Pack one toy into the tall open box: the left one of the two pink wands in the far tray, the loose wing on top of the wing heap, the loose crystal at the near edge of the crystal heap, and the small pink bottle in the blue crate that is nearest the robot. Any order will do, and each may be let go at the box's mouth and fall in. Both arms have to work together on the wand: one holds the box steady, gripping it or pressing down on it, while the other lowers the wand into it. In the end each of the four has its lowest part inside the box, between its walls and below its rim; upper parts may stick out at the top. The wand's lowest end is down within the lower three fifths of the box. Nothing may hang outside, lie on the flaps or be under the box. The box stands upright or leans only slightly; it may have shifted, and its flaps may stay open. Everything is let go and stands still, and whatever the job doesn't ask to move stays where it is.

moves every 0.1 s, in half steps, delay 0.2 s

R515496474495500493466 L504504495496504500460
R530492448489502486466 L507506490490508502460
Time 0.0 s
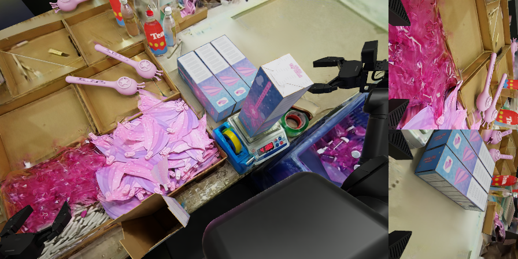C569 R605659371432559544553497585108e625640259 L386665255493560580600500509108e456646159

R536488444489502481470 L508508488490508502460
R535490441489500481482e549462453 L510510489490508502464
R537490438489500481495e554454448 L511510487488510501480
R539494439487502480500 L510508489490510502489
R536492440488502483500 L510508489490510502500
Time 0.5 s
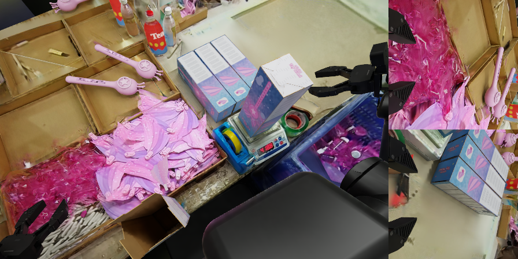C569 R613657357441571539554498584074e633634251 L387667253497566575600502502055e453643156

R537490438489500481500 L511512487489510499500
R537490442489500481500e540446455 L508510488488508501500
R535492441488502483500e543436452 L509510486490508502500
R540492435485502480500 L511510487490510502500
R536492440486502482500 L510508489490510502500
